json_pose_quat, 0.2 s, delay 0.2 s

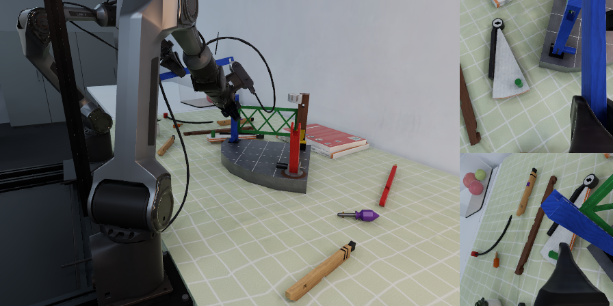R 353 117 163, 57 69 -45, 27 -67 -70, 39. L 261 257 248, 57 -38 -73, -53 -85 3, 10. Camera -46 -676 337, 42 84 -34, 89 -45 0
{"right": {"position": [0.353, 0.117, 0.163], "rotation": [0.409, -0.850, 0.003, -0.332], "gripper": 0.039}, "left": {"position": [0.261, 0.257, 0.248], "rotation": [0.115, 0.894, -0.251, 0.352], "gripper": 0.010}}

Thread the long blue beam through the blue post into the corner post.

{"right": {"position": [0.352, 0.108, 0.128], "rotation": [0.404, -0.846, -0.006, -0.347], "gripper": 0.040}, "left": {"position": [0.255, 0.277, 0.201], "rotation": [0.098, 0.900, -0.310, 0.290], "gripper": 0.000}}
